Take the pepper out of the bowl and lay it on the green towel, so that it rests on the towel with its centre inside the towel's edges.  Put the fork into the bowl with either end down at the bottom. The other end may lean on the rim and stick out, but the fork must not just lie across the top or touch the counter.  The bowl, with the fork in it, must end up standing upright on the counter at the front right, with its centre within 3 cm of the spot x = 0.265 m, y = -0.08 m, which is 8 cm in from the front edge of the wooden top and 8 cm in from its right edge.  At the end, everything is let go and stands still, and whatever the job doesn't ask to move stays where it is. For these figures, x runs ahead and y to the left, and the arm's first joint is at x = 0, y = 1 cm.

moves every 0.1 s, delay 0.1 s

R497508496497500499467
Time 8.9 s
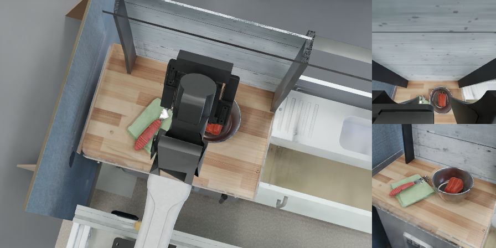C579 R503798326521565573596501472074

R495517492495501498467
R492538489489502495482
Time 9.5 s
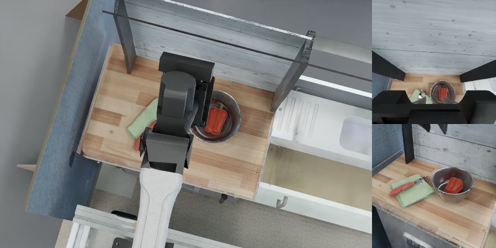C579 R497812325524573564596491474041

R494573485477506491500
R498556489482506492500
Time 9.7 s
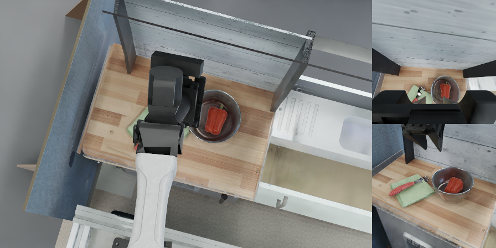C579 R496821324527578556596485475041

R500542494487505494500
R502527495492504496500
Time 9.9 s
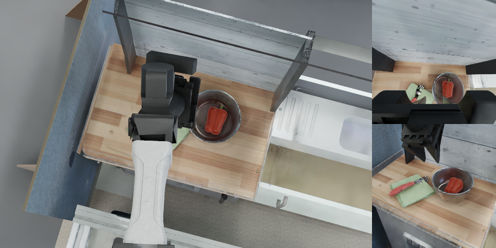C579 R495830323531582548595479475041

R502519493494503498500
R501515492495502498500
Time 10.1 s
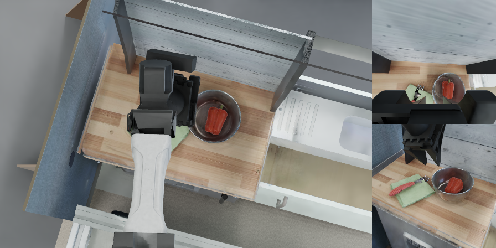C579 R495833324534583545593476474041

R500515492495502499500
R499515492495501499500
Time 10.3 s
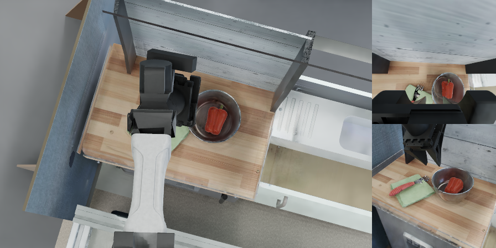C579 R496833324535582545593476473041

R498515493495501500500
R498513493495500500500
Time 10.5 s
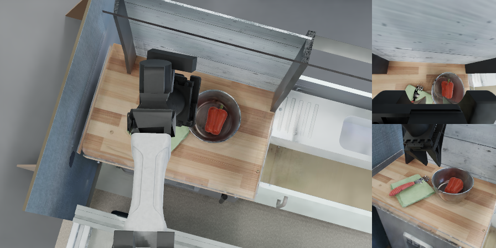C579 R495834324535583544593475473041

R499509494497500500500
R500505496
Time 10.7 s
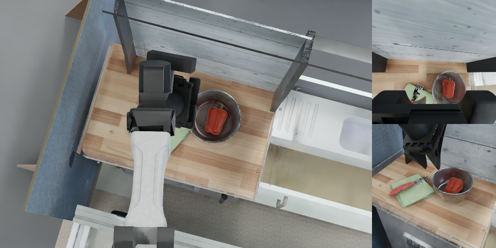C579 R495836323535584542593474473041

R500502498
hold
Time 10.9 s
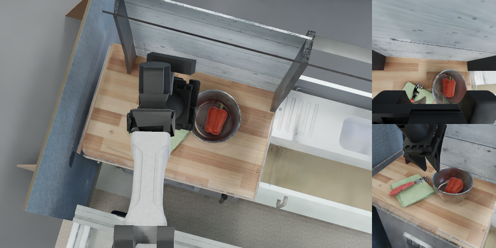C579 R495837322535584541593474473041

hold
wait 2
R503503505500500500486
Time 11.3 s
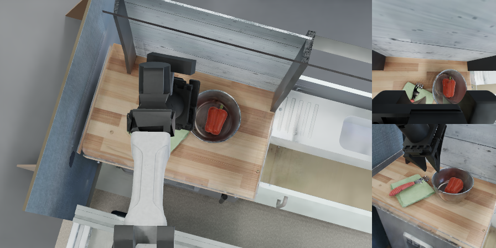C579 R495837322535584541593474473041

R506508509500500500486
R509518509
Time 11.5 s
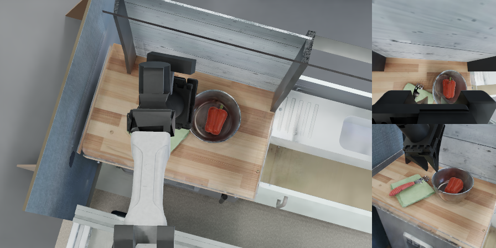C579 R495837323535584542593474473027

R511525506498500500505
R512527502
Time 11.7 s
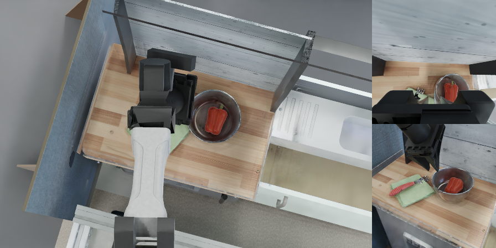C579 R496840326535583543593475472029

R512526501496500500500
R509517500497499501500
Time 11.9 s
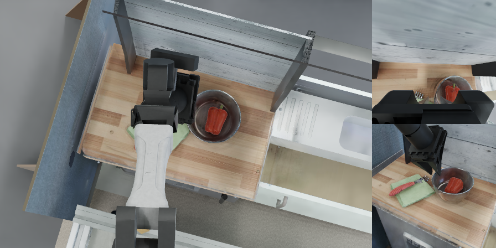C579 R497843327536583543592474472028

R506509499
R504504498
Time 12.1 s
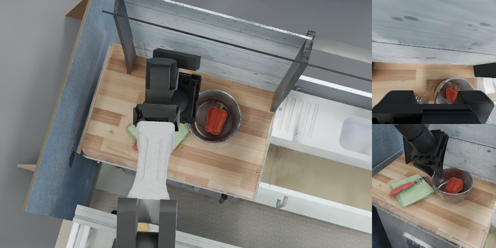C579 R498846327536583542592474472028

R503503499
R503503499
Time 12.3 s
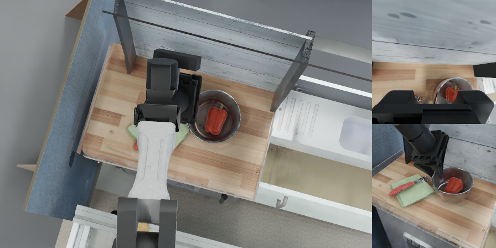C579 R498846327537583542592473472028

R503503499
R502503499
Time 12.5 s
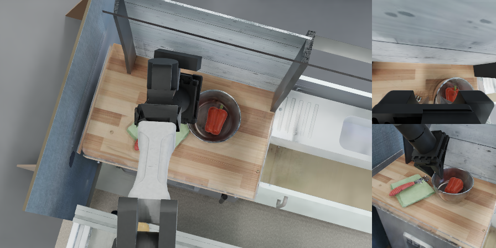C579 R499846327536584541592474473028

R501502499
hold
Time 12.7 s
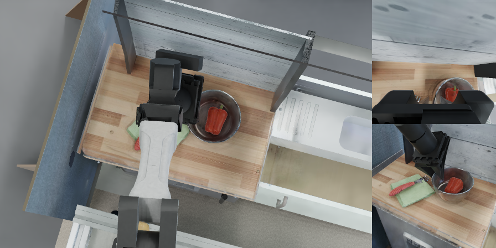C579 R499847327535584541593474473028

hold
hold
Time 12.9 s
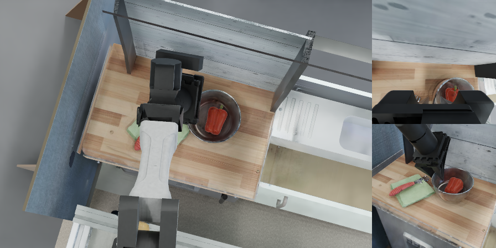C579 R499847327535584541593474474028

hold
R500500500500500500472
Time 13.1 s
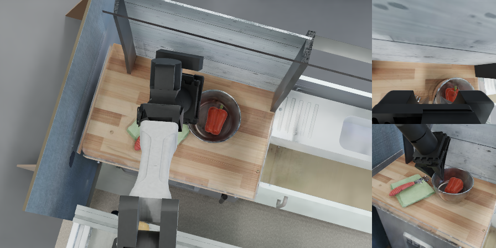C579 R499847327535584541593475474028

R500500500500500500472
R500500500500500500487
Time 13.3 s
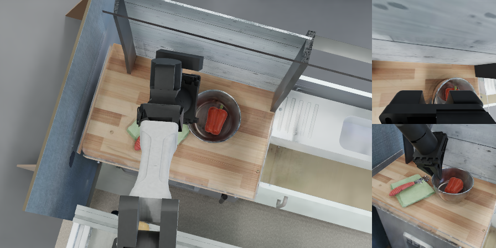C579 R499847327535584541593475474013

hold
hold
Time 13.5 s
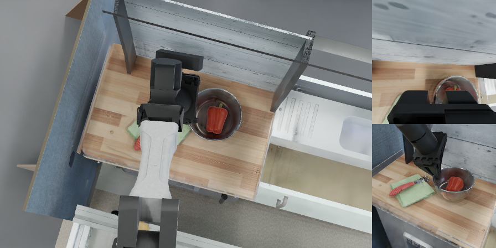C579 R499847327535584541593475474004

hold
R502491499
R504483497
R509481479
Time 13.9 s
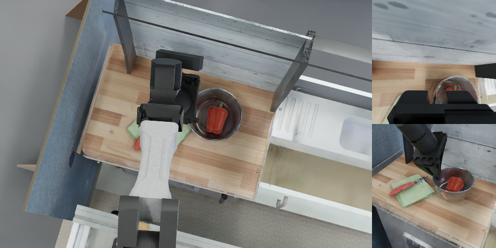C579 R499847326535585540593474474004

R514479466
R516481456504500499496
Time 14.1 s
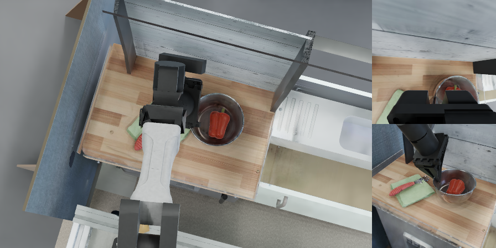C579 R501846322534586538593475473004

R515486451503499498496
R509497464502498499496
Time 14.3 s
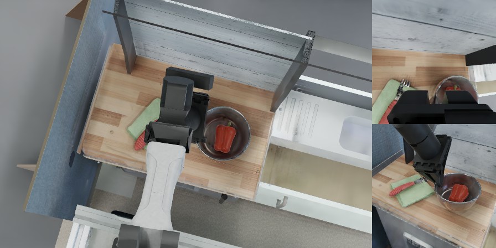C579 R503844314535585539592475471004

R505504476502497499496
R502508493502497499496
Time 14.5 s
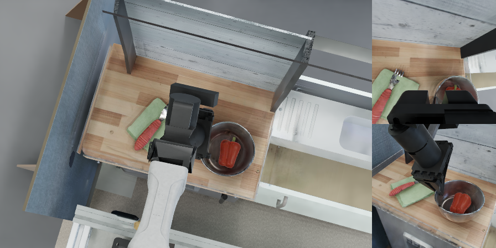C579 R505844307535585539592475471004

R502508502502497499496
R502502506502498499496
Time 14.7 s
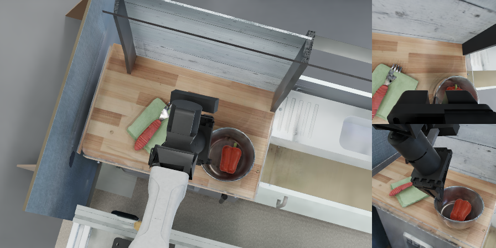C579 R505847305535585539593475472004

R502500503
hold
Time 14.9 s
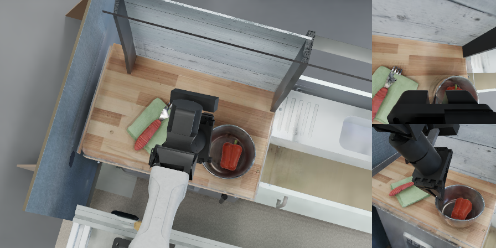C579 R506847307535584541593475473004

hold
R502499503500499500540
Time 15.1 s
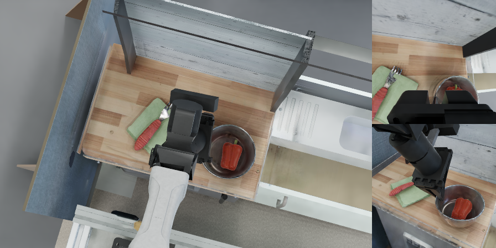C579 R506847307535584541593475473004

R502498505500499500540
R499486507501499500540
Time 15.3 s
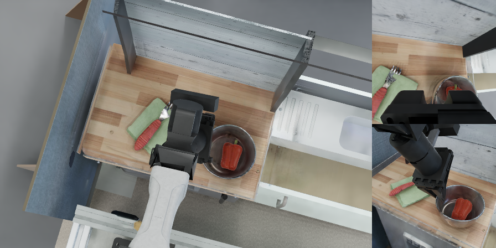C579 R506847306535584540593474473011

R496473510502500499521
R505460506503502501500
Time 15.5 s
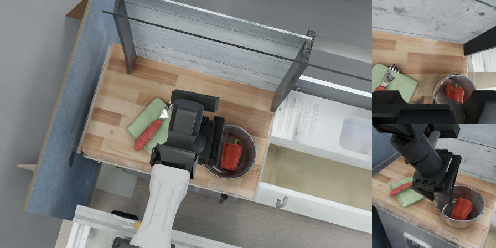C579 R506848305534586537593474474052

R515451504504505503500
R529460493505506504500
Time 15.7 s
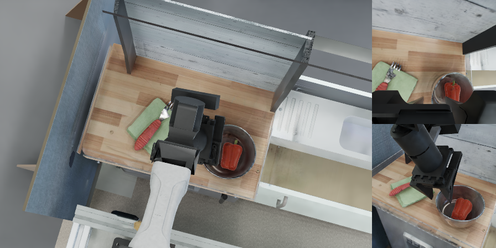C579 R506845304534588534593474475053

R540472486506505504500
R533483486504501503500
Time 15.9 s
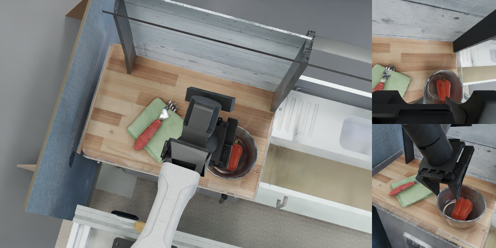C579 R512839301533589532592478467053

R523486493503498502500
R510485504504495501500
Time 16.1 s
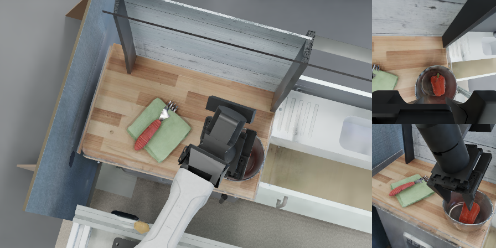C579 R518839296532590530591480463053

R505485508504496500500
R502487509504497499500
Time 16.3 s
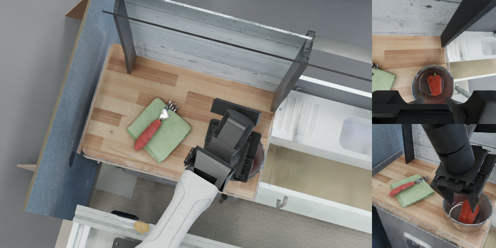C579 R519839296531590531592481465053

R502488508504498499500
R502488508504498498500
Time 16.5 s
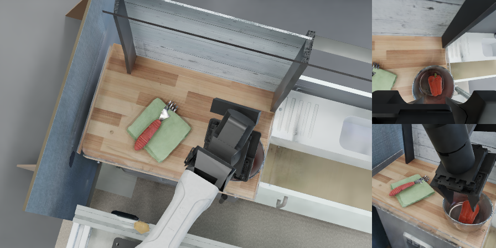C579 R519838296530590531592481466053

R503488507503499498500
R503489506503499498500
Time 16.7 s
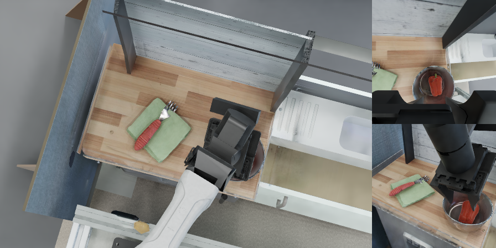C579 R519838296530590532592481466053

R502492504
R500496502
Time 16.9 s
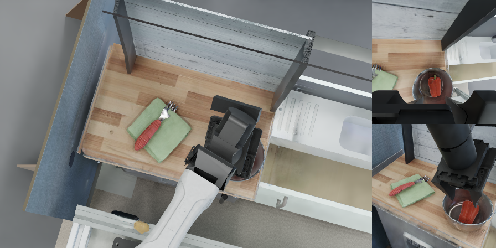C579 R520836297530589533592481466053

R500497501
R500497501
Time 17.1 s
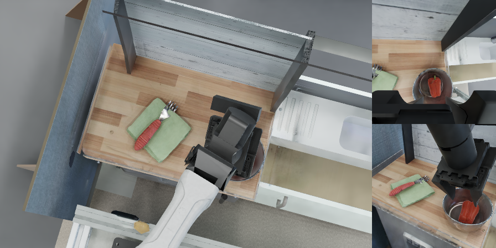C579 R520836298531589534592481466053

R500498501
hold
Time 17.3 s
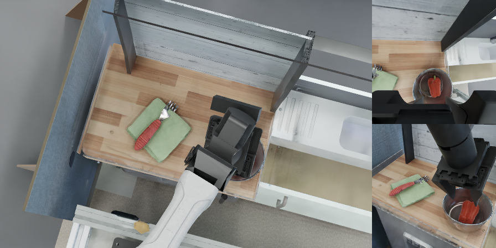C579 R520836298531589534592481466053

hold
hold
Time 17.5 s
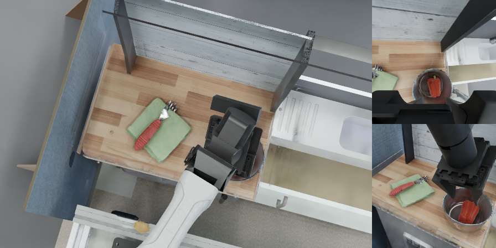C579 R520836298531589534592481466053

R500505502500496502500
R502510504501492503500
R505519507501489505500
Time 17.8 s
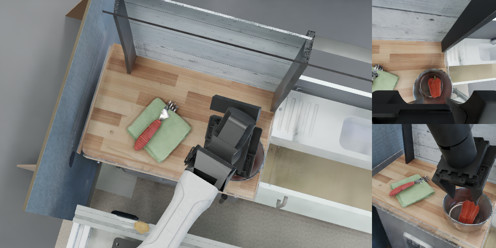C579 R520836298530589535593481468053

R507529508500488505500
R503538502497490506500
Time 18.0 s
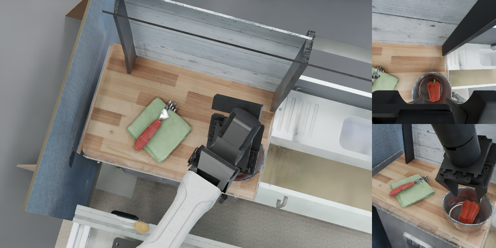C579 R521835300529587539594482471053

R499543496496493505500
R498542493495497505500
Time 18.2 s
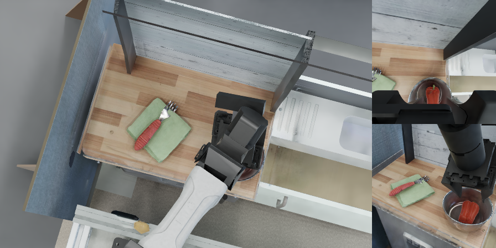C579 R524838303526587542595483476053

R499539493494499505500
R499529492495500504500
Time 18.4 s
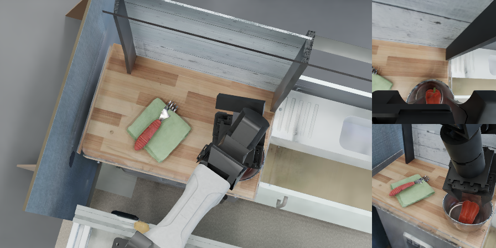C579 R525843304524587543596484478053

R497523490495500504500
R495519489495500504500
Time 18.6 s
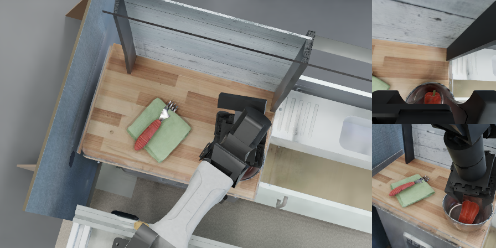C579 R525845304524587543596484479053

R495519489495500504500
R495518489496501504500
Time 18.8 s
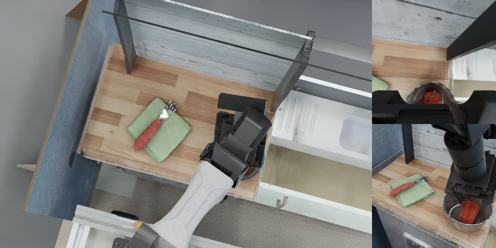C579 R525846304523587543597484479053

R495518489496501503500
R495515491496501503500
